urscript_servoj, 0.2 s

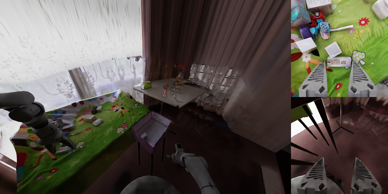R joints -68 1 0 -101 -1 -53 1, 431 -227 -257, 50 1 -87, 0 -100 -1, 119. L joints -92 81 169 -77 -112 66 7, 343 587 19, -1 0 -100, 27 -96 0, 103. Base. Camera 41 25 598, 87 1 -50, 0 -100 -1
servoj([-1.1815, 0.0115, 0.0050, -1.7645, -0.0095, -0.9322, 0.0090]) # right
rq_move(2) # right
servoj([-1.6081, 1.4114, 2.9506, -1.3387, -1.9509, 1.1465, 0.1195]) # left
rq_move(36) # left
set_base([0.000, 0.000, 0.0000])

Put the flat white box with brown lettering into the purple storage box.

servoj([-1.6006, 1.4111, 2.9486, -1.3380, -1.9509, 1.1431, 0.1176]) # left
rq_move(32) # left
set_base([0.000, 0.000, -0.0003])
